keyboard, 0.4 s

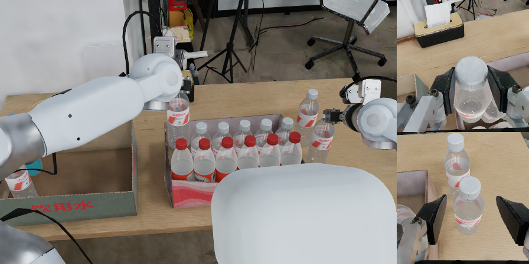R 380 735 875, 0 61 79, 100 0 -1, 53. L -54 628 862, 8 62 78, 99 0 -11, 32. Camera 986, 0 67 74, 100 0 0

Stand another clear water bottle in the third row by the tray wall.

R> f20 w23 L> f32 s1 q1 x32
